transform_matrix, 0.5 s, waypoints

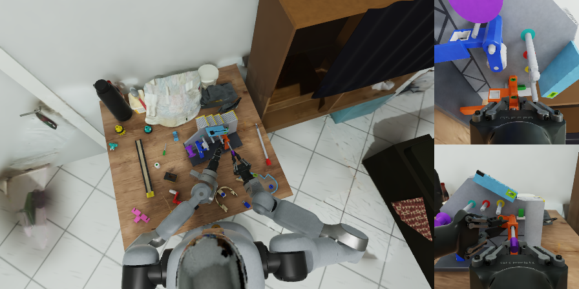R 460 -120 126, 91 32 -26, 33 -94 0, 14. L 528 -74 126, 90 -41 -13, 6 -16 98, 16. Camera 78 -21 1264, 36 -2 -93, -8 -100 -1
right matrix: 0.246 0.335 0.909 0.460 0.088 -0.942 0.323 -0.120 0.965 0.001 -0.262 0.126; gripper: 0.014
left matrix: 0.423 0.063 0.904 0.528 0.898 -0.163 -0.409 -0.074 0.122 0.985 -0.125 0.126; gripper: 0.016

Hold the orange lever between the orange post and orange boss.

right matrix: 0.248 0.337 0.908 0.488 0.089 -0.941 0.325 -0.110 0.965 0.000 -0.263 0.126; gripper: 0.000
left matrix: 0.422 0.064 0.904 0.528 0.898 -0.164 -0.408 -0.073 0.122 0.984 -0.127 0.126; gripper: 0.000
